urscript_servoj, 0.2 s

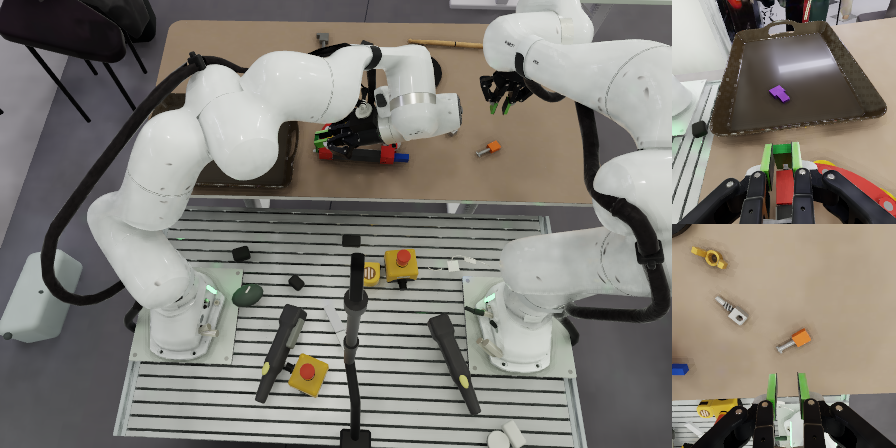R joints 8 -19 2 -139 2 116 11, 412 -342 151, -8 0 -100, 0 -100 0, 24. L joints -49 36 -14 -90 37 67 -155, 357 82 80, 6 89 -44, 100 -6 2, 22. Camera -313 9 1073, 41 2 -91, 4 -100 -1
servoj([0.1340, -0.3360, 0.0267, -2.4295, 0.0354, 2.0321, 0.1859]) # right
rq_move(186) # right
servoj([-0.8529, 0.6357, -0.2476, -1.5645, 0.6529, 1.1623, -2.6976]) # left
rq_move(192) # left

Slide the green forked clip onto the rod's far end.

servoj([-0.9040, 0.6369, -0.1890, -1.5639, 0.6321, 1.1819, -2.6841]) # left
rq_move(254) # left
